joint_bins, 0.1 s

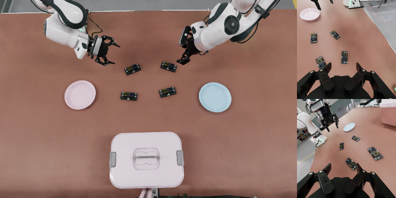R joints -77 25 116 -158 76 162 -96, 299 -168 176, -4 76 -65, 85 -32 -42, 89. L joints 71 19 -110 -149 -17 145 83, 299 175 176, -23 -41 -88, -94 34 9, 89. Camera 869 28 1034, -35 -3 -94, -1 100 -2

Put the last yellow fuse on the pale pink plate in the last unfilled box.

done
